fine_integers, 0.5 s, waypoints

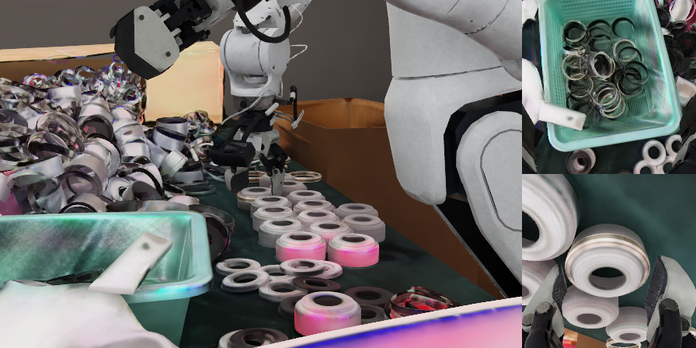R 254 -121 24, -2 -2 -100, 77 -64 0, 73. L 461 357 282, 80 -20 -57, -23 -97 2, 120. Camera 472 1114 317, -18 -96 -20, -98 18 0
25368,-12074,2371,28307,13293,-375,7289,46100,35651,28210,26686,-2922,13844,12020

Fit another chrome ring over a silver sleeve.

25240,-12387,3402,28201,13239,-486,8020,46100,35651,28210,26686,-2922,13844,12020
